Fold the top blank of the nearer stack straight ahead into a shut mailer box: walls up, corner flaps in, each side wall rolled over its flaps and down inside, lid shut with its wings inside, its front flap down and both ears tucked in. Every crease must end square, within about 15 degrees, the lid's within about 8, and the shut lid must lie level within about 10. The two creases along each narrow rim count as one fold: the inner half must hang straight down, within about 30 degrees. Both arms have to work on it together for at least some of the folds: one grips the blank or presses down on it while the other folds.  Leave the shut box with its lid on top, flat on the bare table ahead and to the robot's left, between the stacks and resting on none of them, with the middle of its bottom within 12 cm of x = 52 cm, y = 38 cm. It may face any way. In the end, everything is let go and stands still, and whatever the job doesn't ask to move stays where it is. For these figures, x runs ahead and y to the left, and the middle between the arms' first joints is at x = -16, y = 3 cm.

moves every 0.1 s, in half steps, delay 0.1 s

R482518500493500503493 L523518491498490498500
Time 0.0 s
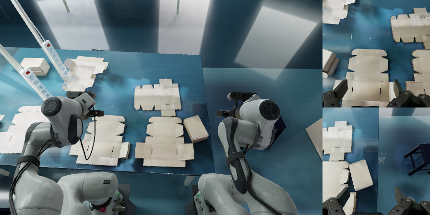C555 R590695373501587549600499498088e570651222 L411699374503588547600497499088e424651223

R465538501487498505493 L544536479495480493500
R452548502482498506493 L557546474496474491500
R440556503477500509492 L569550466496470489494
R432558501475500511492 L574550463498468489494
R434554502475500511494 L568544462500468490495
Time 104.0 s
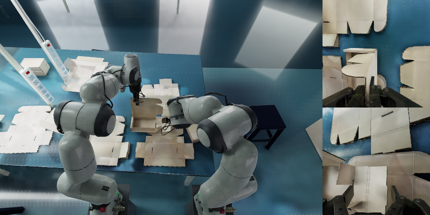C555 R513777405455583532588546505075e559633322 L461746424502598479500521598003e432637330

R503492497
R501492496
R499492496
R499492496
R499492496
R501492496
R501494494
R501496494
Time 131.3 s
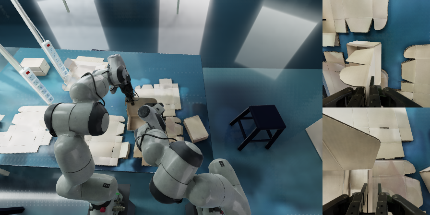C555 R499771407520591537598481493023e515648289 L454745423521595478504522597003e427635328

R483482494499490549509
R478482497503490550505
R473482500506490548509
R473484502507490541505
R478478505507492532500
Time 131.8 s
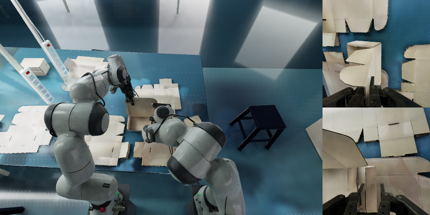C555 R497771406492592538599510497035e532637302 L454745423521595478504522597003e427635328

R481478510510494529516e580482567
R486490509506494518516
R488496508507494514515e567498568
R485492513507496514500e567502566
R484494515510498519517e595510590
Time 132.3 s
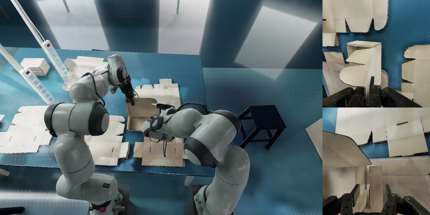C555 R495769405477588541597525500054e546633313 L454745423521595478504522597003e427635328

R482496515511496525516e614522607
R478508518512498521530e588532603
R469520518512502519517e555544602
R466534517509504516515
R464544515504504511500
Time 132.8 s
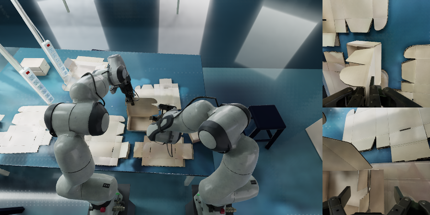C555 R496768407470583547595532504085e558635325 L454745423521595478504522597003e427635328

R464546513500502510500
R464538517500500510500
R465530519500500510500
R469526522500502510500
R472524523500502510500
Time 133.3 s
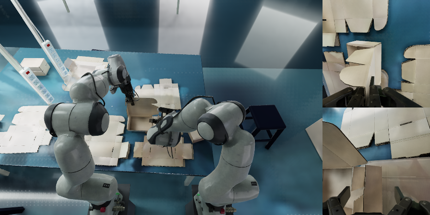C555 R495775406470582548594533504086e558640333 L454745423521595478504522597003e427635328

R475524521500502508500e497530534
R475526521500502508500e495530534
R477524520500502508500
R474518517500502508500
R472512516500500508500
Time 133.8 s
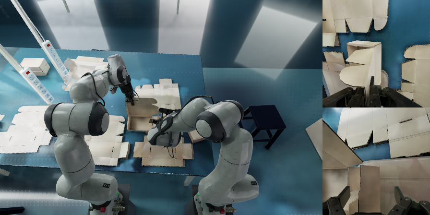C555 R495778407470582548594533503086e558643335 L454745423521595478504522597003e427635328

R472510516500500508500
R472508516500500508500
R474508515500502508500
R479508514499502506500
R486508509
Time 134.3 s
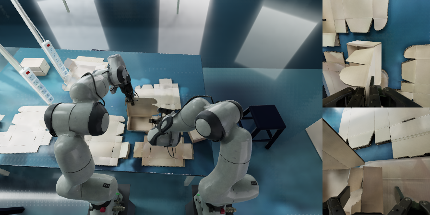C555 R493778408468582548594535503086e558644337 L454745423521595478504522597003e427635328

R490504506
R496500501
hold
R501496496
R501496496
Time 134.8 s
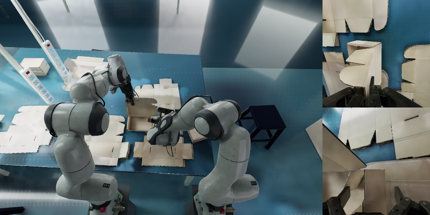C555 R491780409467581548593536503086e557646339 L454745423521595478504522597003e427635328

R502496498
R502496498
R504496499
R502496498
R502496498
R502496498
R502496498
R502496498
R502496498
R503498497
R503500497
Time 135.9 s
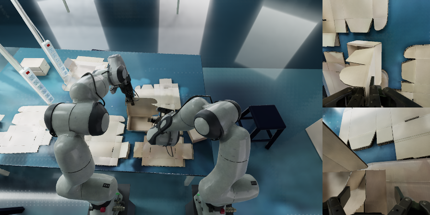C555 R491779410467581548593536503086e557645338 L454745423521595478504522597003e427635328

R503500495
R503502495
R503502495
R503502497
hold
hold
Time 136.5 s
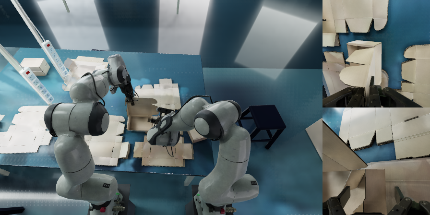C555 R492779409467581548593536503086e559645338 L454745423521595478504522597003e427635328

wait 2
R498496498497494512500
R497492495493490521500
R496490491489486530500
R497496493486484534500
R480500496490488526500
R459502499496494520500
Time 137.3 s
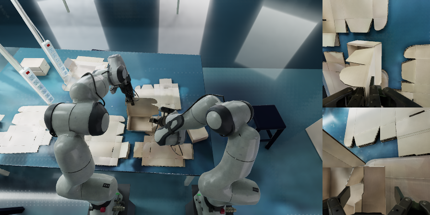C555 R493777407456580541589546507086e570646341 L454745423521595478504522597003e427635328

R441490491499498512500
R430474485503498507500
R429462488503502503500
R438460494503504497500
R454460502505506497500
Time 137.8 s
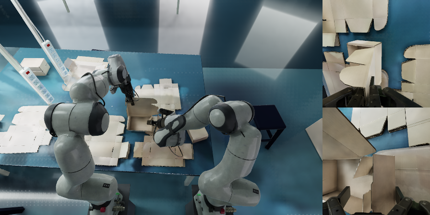C555 R486778402452579537587549508086e572647343 L454745423521595478504522597003e427635328

R460464506505504497500
R468472507
R473482510500504498500
R475488511e466488478
R479490514
